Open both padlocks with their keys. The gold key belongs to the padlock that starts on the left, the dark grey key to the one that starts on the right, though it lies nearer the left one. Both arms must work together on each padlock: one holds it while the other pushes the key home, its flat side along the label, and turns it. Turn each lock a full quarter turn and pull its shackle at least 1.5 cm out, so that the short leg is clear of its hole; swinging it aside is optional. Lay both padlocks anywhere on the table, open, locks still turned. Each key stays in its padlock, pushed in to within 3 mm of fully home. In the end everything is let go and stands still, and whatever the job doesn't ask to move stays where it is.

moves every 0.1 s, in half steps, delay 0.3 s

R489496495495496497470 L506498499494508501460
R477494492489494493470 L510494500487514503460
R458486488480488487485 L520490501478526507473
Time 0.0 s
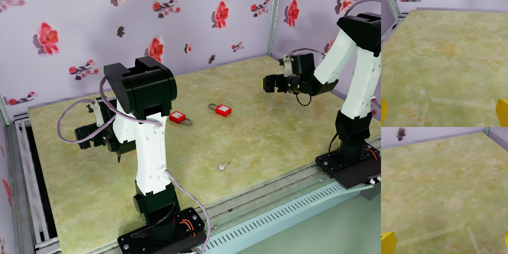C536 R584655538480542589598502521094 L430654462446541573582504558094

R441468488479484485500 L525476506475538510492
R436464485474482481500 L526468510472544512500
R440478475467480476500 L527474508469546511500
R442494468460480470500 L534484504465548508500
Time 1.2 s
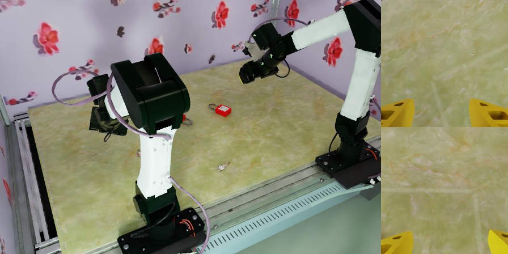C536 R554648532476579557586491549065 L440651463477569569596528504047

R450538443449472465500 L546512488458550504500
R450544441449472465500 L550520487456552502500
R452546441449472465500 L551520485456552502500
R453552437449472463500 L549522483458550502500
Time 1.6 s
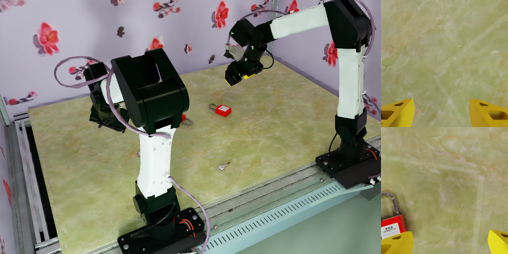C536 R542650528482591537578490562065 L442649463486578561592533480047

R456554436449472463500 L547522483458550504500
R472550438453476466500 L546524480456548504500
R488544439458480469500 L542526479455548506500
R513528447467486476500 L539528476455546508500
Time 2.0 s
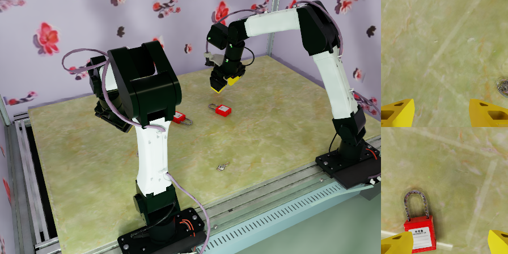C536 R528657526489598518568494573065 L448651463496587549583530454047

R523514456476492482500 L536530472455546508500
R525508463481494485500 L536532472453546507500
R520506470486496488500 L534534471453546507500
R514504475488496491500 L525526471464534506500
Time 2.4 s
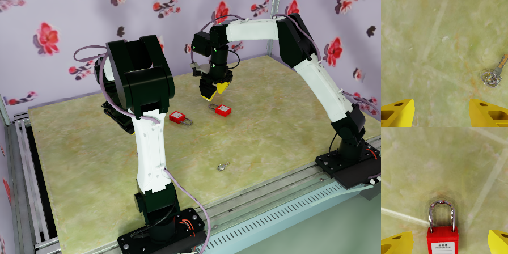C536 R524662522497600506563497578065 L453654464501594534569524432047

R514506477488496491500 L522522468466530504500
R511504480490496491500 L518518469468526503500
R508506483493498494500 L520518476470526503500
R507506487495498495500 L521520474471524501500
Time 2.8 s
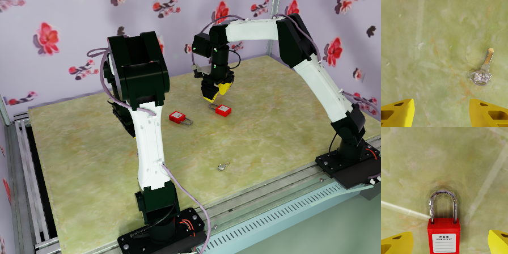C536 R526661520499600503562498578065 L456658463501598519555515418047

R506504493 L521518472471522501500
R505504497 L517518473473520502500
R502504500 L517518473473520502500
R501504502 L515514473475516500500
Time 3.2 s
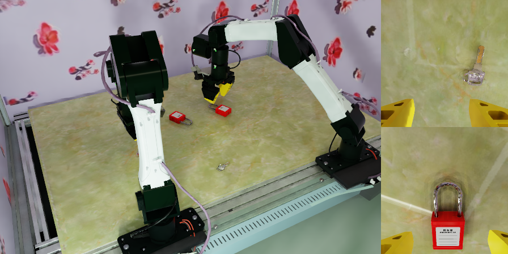C536 R526662518501600500561499579065 L458661463501599511546510412047

L512508474480512499500
L510502474482508500500
L510500476484506498500
L510500476484506498500
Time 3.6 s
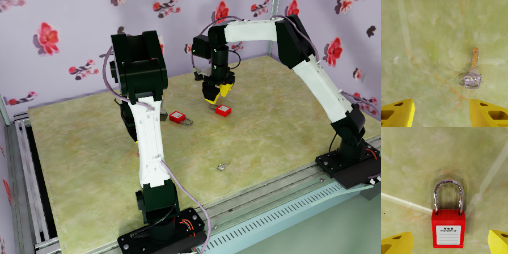C536 R527662518502600499561499579065 L459663463499600506540506409047

L510500476484506498500
L509502478486504497500
L507504479488502497500
L504502484492500498500
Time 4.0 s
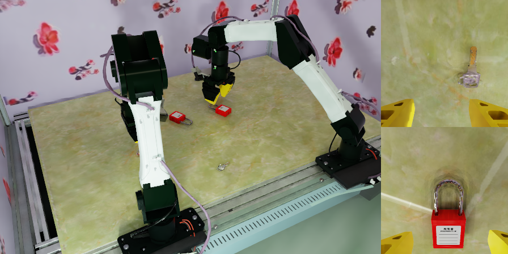C536 R527662518502600499561499579065 L459663462499600504539504408047

L502500490
hold
hold
hold
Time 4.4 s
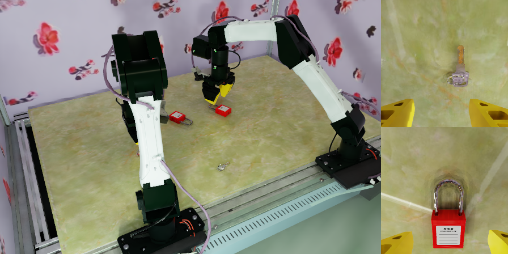C536 R527662518502600499561499579065 L460663460500600499538499407047

hold
R506510493500504500500 L506510493500494500500
R513522487 L512522482500488500500
R516530485502506500500 L515532479500486500500
R503516495506508508500 L512536482504484501500
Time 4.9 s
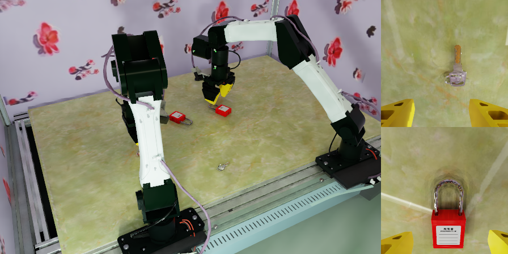C536 R527663518502600499561499579065 L460663460500600499538499407047

R486486509513508515500 L504520501510488502500
R475474517514506518500 L499516512512490503500
R475476517513506515500 L496516516514492503500
R480478514511506513500 L497514514512492503500
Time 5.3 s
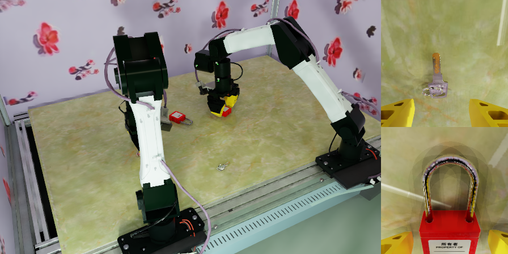C536 R532673513509599494561499579065 L463669454502600493541493409047

R483480512511506513500 L498518510508492502500
R485484511509504513500 L498518510508492502500
R485488511510504511500 L498524508508494502500
R485492511508504510500 L499528506506494501500
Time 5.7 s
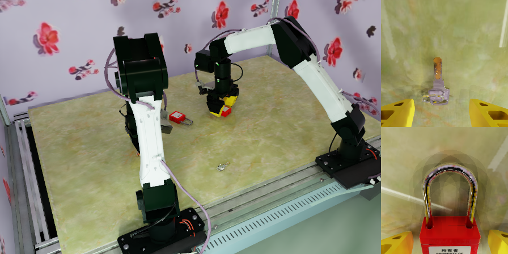C536 R532673514507600495562499579065 L463670455501600496541496409047

R486496509508504510500 L499528506504494501500
R486496509508504510500 L499522506504494501500
R486496509508504510500 L499518504504494501500
R486494509508504508500 L499514504504494501500
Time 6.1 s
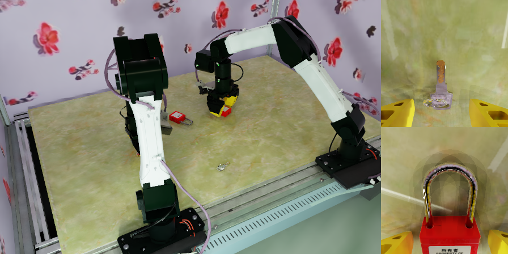C536 R532673514507600496562499579065 L462672456501600497542497409047

R486494509508504508500 L501514502504494501500
R486494509508504508500 L500514502504494501500
R486496509508504508500 L500514502504494501500
R486496509506504508500 L500510502504494501500
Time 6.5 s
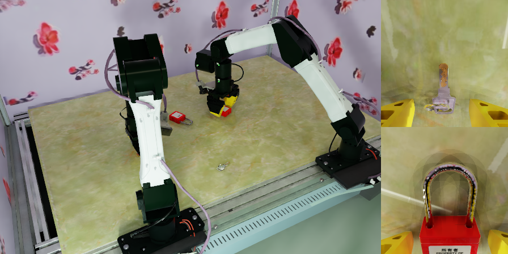C536 R532673514506600496562499579065 L462673456500600497542497409047

R486496509506504508500 L499506504
R488496507505502505500 L499506504
R493496504 L500506502
R498496501 L500506502
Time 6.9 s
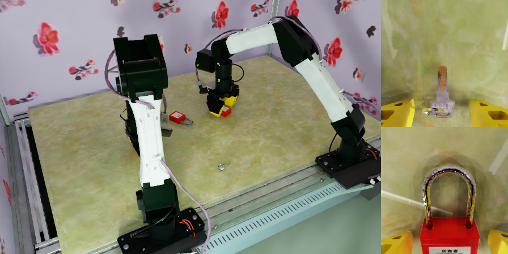C536 R531673515504600498563499578065 L463674456500600498544498410047

R502496499 L500506502
R505496495 L500506502
R507496496 L500506502
R505496495 L500506502
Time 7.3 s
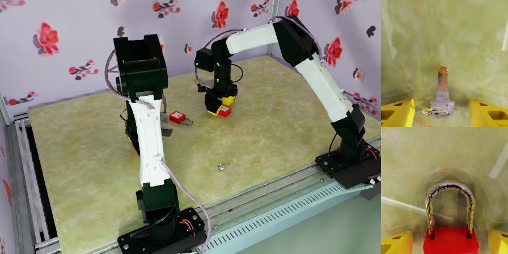C536 R529673516501600500564499577065 L463674456500600498544498410047

R505496497 L500506502
R505496497 L500506502
R505496497 L500506502
R505496497 L500506502
R505496497 L500506502
R505496497499500498460 L500506502502502500460
R505496497499500498460 L500506502502502500460
R502496499498500500460 L501504494498502500475
R500496498500500500463 L502504492496502499480
R500496500500500500463 L502504492498502500480
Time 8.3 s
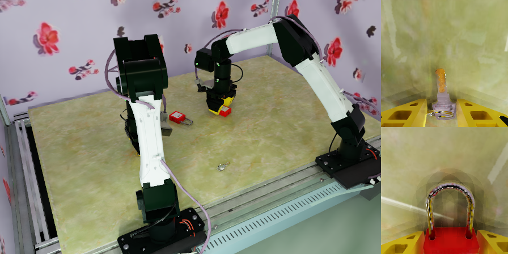C536 R529673515502600499564499577038 L462674457499600500544500410021

R500496502500500500463 L502504492498502500480
L502504492
R497496503 L502504492
R495496503 L502504492
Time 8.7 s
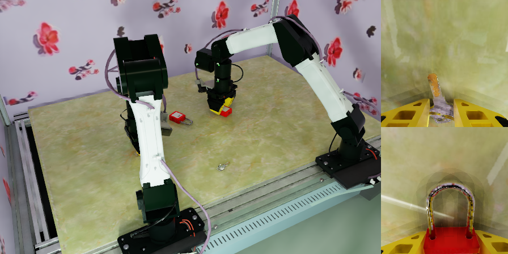C536 R530673515502600499564499577038 L462674457499600500544500410021

R495498503 L502504492
R497500503 L502504492
L502504492
L502504492
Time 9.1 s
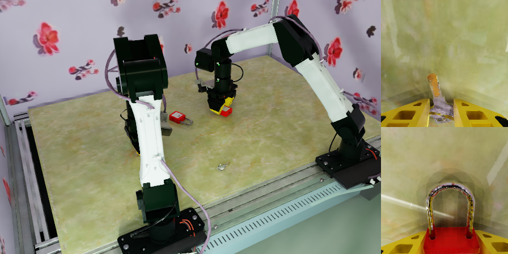C536 R530673515502600499564499577038 L462674457499600500544500410021

L502504492
L502504492
L502504492
L502504492
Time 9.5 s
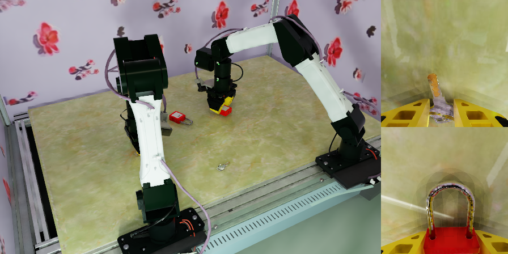C536 R529672515502600499564499577038 L462674457499600500544500410021

L502504492
L502504492
L502502492498500500520
L502500492498502500520
L500498490496488499517
L500496482493474496500
L499494479493462496500
L497492479493456494500
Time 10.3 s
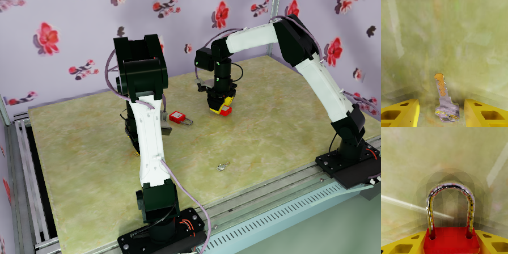C536 R529672515502600499564499577038 L462674458499600502545503411039

L500498482495466495500
L504504482495478495500
L504510484495486495500
L504508484496492493500
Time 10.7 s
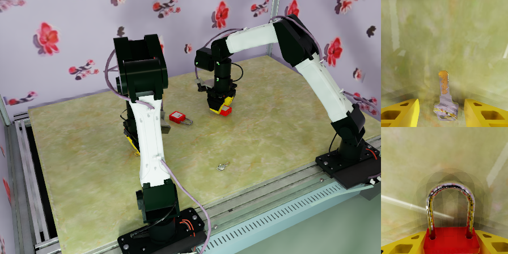C536 R529672515502600499564499577038 L461674458498600501559502419039

L506508485496494493500
L506508485496496493500
L506508485496496493500
L506508485496496493500
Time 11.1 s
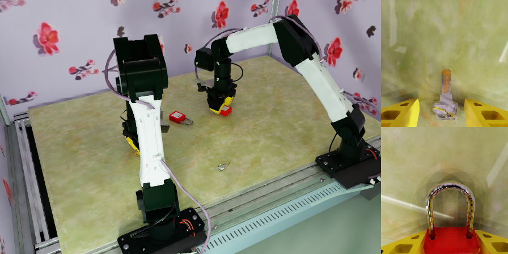C536 R529672515502600499564499577038 L461674458497600501562502421039

L506508485496496493500
L506508485496496493500
L506508485496496493500
L506508485496496493500
L506508485496496493500
L506508485496496493500
L506508485496496493500
L506508485496496493500
L504506491496496493500
L503504497496496493500
L500504500496496493500
L500504500496496493461
L500504500496498493461
L498500501497496495481
L496500501497496495481
L500500500497498495481
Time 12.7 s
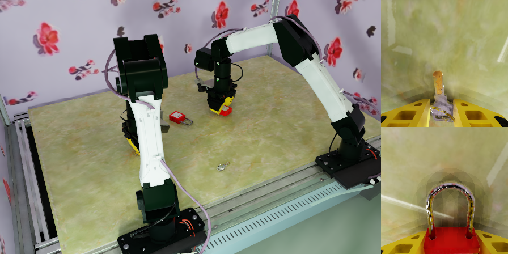C536 R529672515502600499563499577038 L461674457498600500562501422020

L500500500497498495490
L500500500497498495490
L500500500497498495490
L500500500497498495490
L500500500499498496490
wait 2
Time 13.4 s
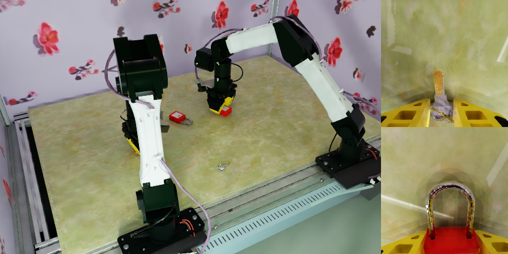C536 R529672515502600499563499577038 L461674458498600499562501422020

hold
hold
hold
hold
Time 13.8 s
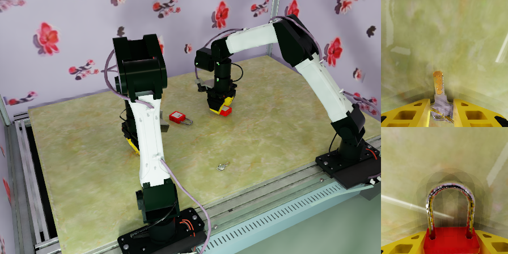C536 R529672515502600499563499577038 L461674458499600499563500422020

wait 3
R500486500 L500484500
R500472500 L500468500
R500446500 L500438500
R505426495 L500410500
R511440490 L513410515508488492490
R517460488497500495490 L529418525517476481490
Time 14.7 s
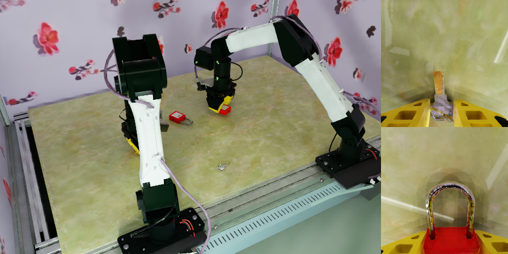C536 R528670516500600500563499577038 L461673458501600498563498422020

R520478484495500495490 L541428535521468472490
R518480486 L548430540524464467490
R513480489 L549428545527464463490
R513480489 L551428545528464461490
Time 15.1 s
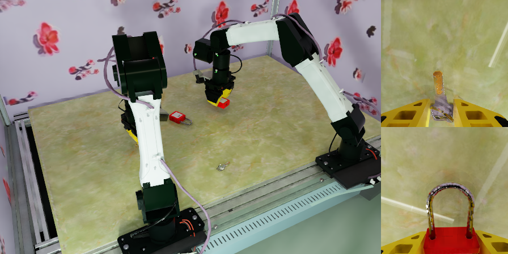C536 R527665517501600500563499577038 L464666461508600500569495428020

R510480492 L551426545530464460490
R508480494 L549424551532466460490
R489466495498506516490 L549422553533468458490
R471454493494514532490 L550426549533470457490
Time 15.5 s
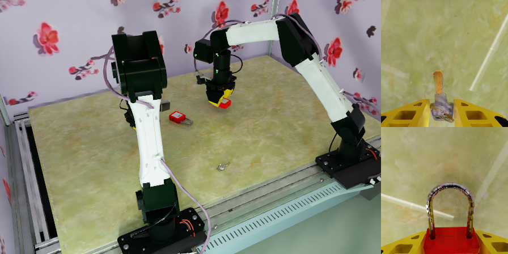C536 R529665516503600499563499577038 L472663465526596508579483441020

R455448491489518545490 L553430544530470454490
R440452494487522554490 L554430540530472452490
R434458501484524560490 L555426538530476452490
R429460504483526562490 L555422538531478450490
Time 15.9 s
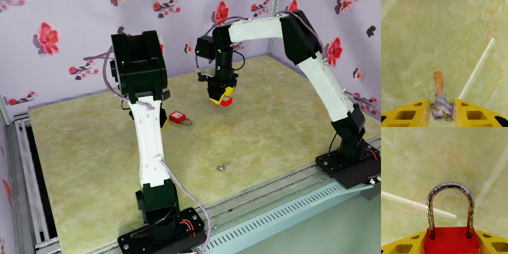C536 R528659513496600496565506576038 L479658470543588520583469454020

R427456505481524563490 L555418536529480449490
R423450504482522566490 L556416532529482447490
R423446502481518570490 L557414528527484447490
R426442501481516570490 L560412525528488445490
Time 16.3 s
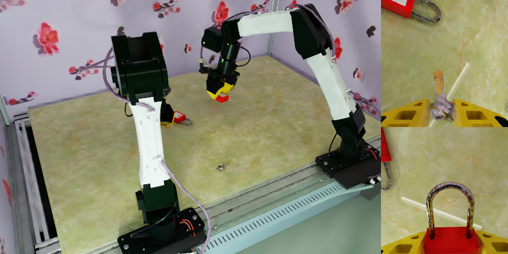C536 R523654510474596489569526567038 L487655472560574530579450464020

R428438501479514571490 L562408523528490445490
R428432501478512573490 L565406522528494445490
R433428498478510575490 L570404519525498446490
R437424495480508575490 L572400517527502449490
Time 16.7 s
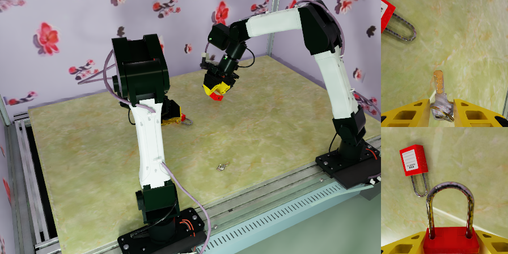C536 R518650507452586482566549557038 L494651473574556538567431473020

R443416490480504575490 L567402514526504453490
R447410489479500577490 L559402512526504459490
R454404487481496578490 L553400511527506463490
R461400482481494578490 L551400508528506468490
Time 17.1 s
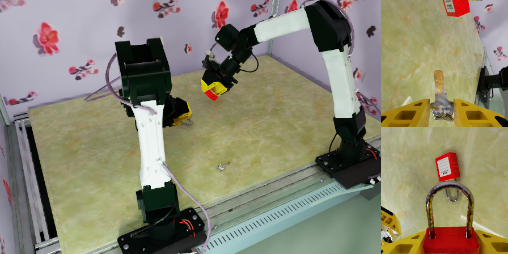C536 R514646503431569476555571544038 L503647473584535542547415478020

R470398478484492574490 L550402506529508472490
R477398476489490571490 L546408505528508476490
R480406487496490561490 L536420505527508482490
R484408488500488553490 L533432502524506485490
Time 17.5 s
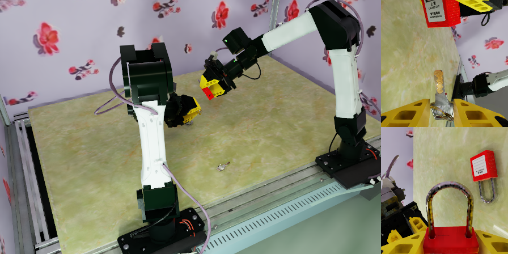C536 R511641498416546470537588531038 L509642474588520543531407479020

R489414487503488548490 L531444499520506486490
R495424485504488544490 L534450496519506488490
R500432484505488540490 L532450495519506488490
R499438487508488535490 L524454493520504493490
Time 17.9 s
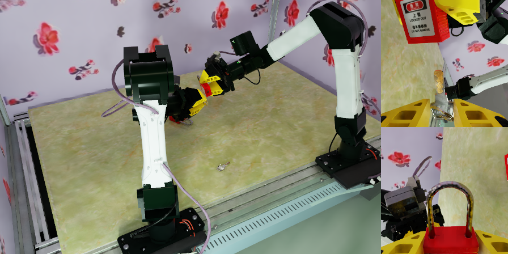C536 R510635496410528467521595524038 L513636475590510542521405477020

R499440487509490533490 L522454495522504495490
R501444486509490531490 L524456493520504494490
R504448484507490530490 L528458494520504493490
R504448482508490529490 L527460492518504492490
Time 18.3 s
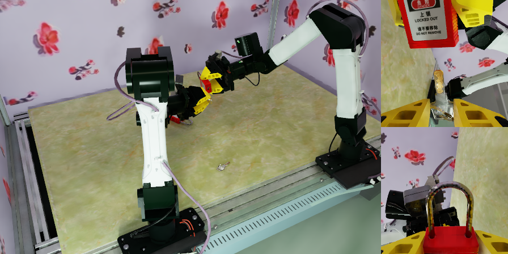C536 R510631494408519465512597521038 L516634475591505541515404478020

R501452486510490527490 L520462493519502496490
R500456490513490524490 L514460493521500499490
R500460492513492522490 L512462495522500501490
R500466492512492519490 L512464495522500501490
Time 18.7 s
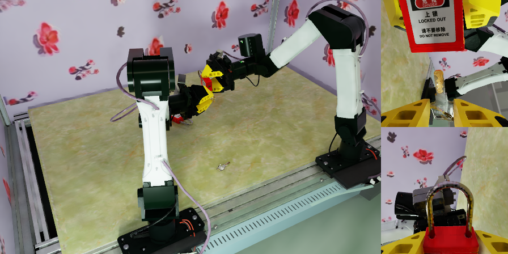C536 R511629493408514464507598519038 L518633475592502539511403479020

R500468492512492517490 L512466495522500501490
R500470492512492517490 L512466495522500501490
R499472494513494515490 L509468496520500501490
R499476498511496515490 L504472499516498502490
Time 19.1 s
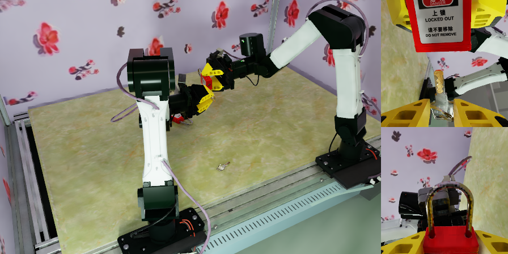C536 R511628493408512463505598519038 L518633475592501538510403478020

R500480500509498513490 L502478500512498501490
R500486502508500510490 L500482500508498500490
R500492502505500505490 L500486500506498499490
L500492502
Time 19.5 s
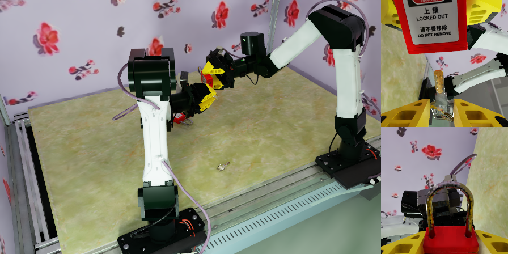C536 R511625492408508461499598522038 L520631474593499537510404472020

L500496502
hold
R498504501
R498504501
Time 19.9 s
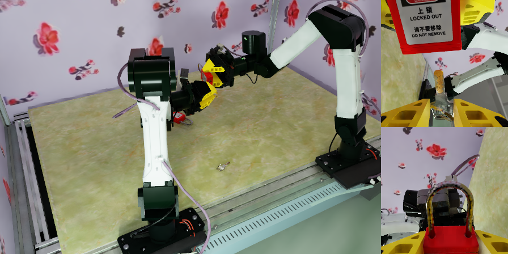C536 R511624492408507460497597524038 L520629474593498537510406469020

R500504502
R500504502
R500504502
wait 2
L503504503
L509504506
L511504507
L503504513
L495502519
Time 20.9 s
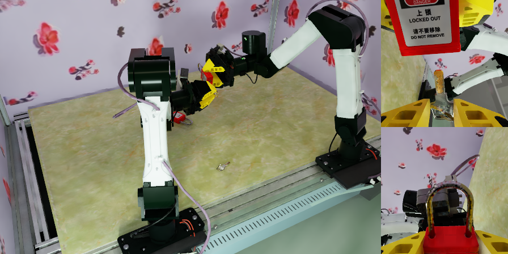C536 R511624492408507460497597524038 L520628474593498538510405469020

L492502523
L492502523
L493506519
L492510515
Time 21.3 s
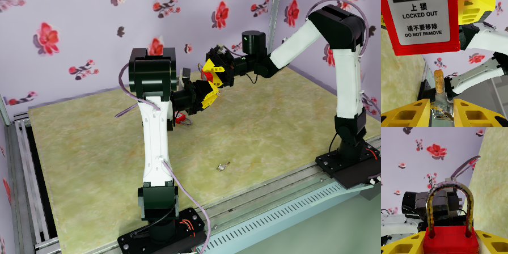C536 R511624492408507460497597524038 L521628474593497537510406468020

L492512515
L492512515
L492512515
L495514513
L498516508494500501490
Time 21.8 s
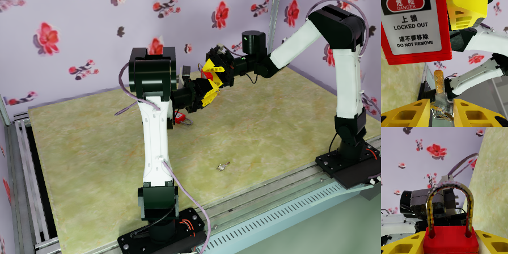C536 R511624492408507460497597524038 L521627475593497537510406467020

L497514503494500501490
L498508501
hold
hold
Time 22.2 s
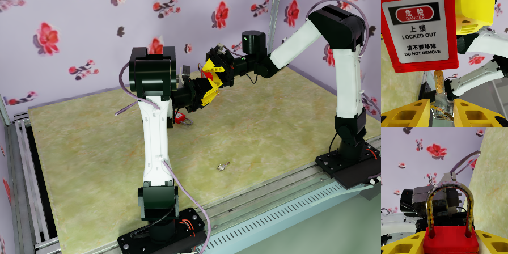C536 R511624492408507460496597525038 L521628476593498537510405470020

hold
hold
hold
L496500499
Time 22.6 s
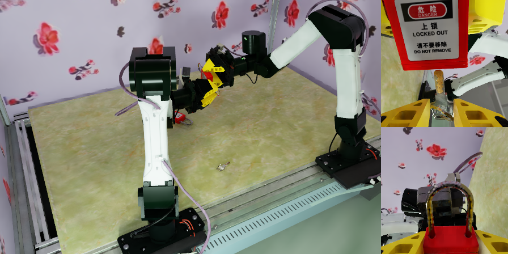C536 R511624492408507461497597525038 L521629476593498537510405470020

L494500499
L494500501
L496500501
hold
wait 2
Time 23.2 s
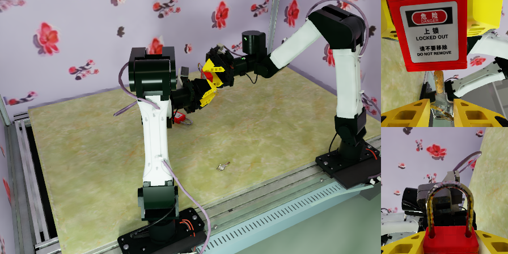C536 R511624492408507461497597525038 L520629477592498538511405470020

hold
hold
hold
hold
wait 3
